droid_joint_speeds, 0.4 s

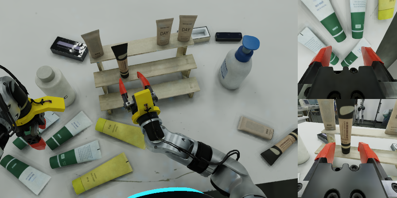R joints -41 -12 44 -6 36 16 -45, 373 32 131, 96 27 -2, 27 -96 1, 42. L joints -113 71 -123 21 -34 17 -86, 263 261 91, -25 -4 -97, -95 -19 25, 56. Camera 83 20 639, 41 -5 -91, -12 -99 0

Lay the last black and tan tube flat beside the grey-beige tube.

[-0.17, 0.12, -0.06, 0.36, 0.01, -0.10, 0.13, 0.51, 0.00, 0.00, 0.00, 0.00, 0.00, 0.00, 0.00, 0.36]
